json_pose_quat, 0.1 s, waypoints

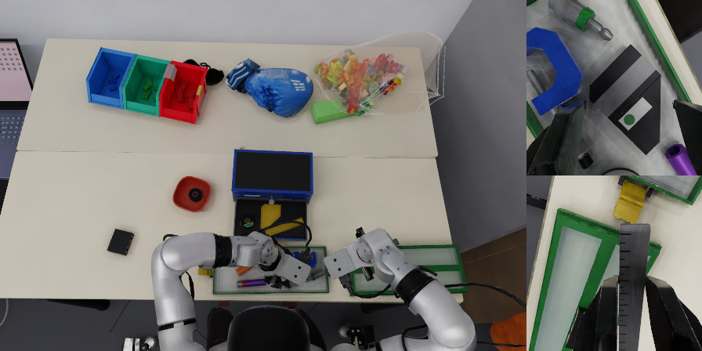R 232 -204 107, 2 0 -100, 91 41 2, 16. L 202 -46 42, -18 -40 -90, -89 45 -2, 55. Camera 63 20 1018, 37 0 -93, 3 -100 2
{"right": {"position": [0.232, -0.204, 0.107], "rotation": [0.007, 0.542, 0.841, 0.006], "gripper": 0.016}, "left": {"position": [0.202, -0.046, 0.042], "rotation": [0.188, 0.510, -0.830, 0.127], "gripper": 0.055}}

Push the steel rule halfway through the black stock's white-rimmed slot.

{"right": {"position": [0.232, -0.204, 0.108], "rotation": [0.005, 0.538, 0.843, 0.006], "gripper": 0.000}, "left": {"position": [0.202, -0.046, 0.040], "rotation": [0.185, 0.513, -0.829, 0.122], "gripper": 0.056}}
